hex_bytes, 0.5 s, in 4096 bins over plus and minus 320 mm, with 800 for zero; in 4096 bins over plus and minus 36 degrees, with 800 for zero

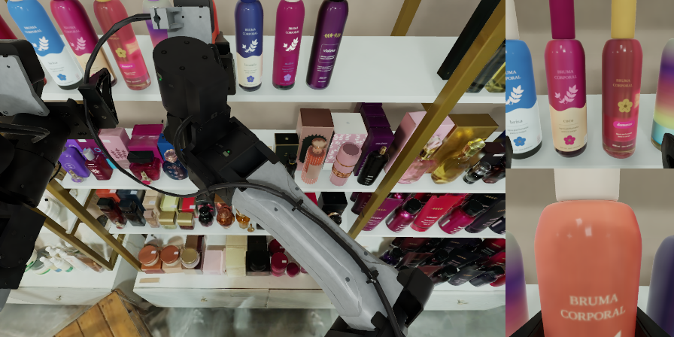R -75 198 415, 2 -14 99, 100 -4 -2, 45. L -265 214 337, 0 -14 99, 100 -1 0, 98. Camera 616, 0 78 62, 100 0 0

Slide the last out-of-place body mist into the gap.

7787FA8818158047F4A56800800800800800800008
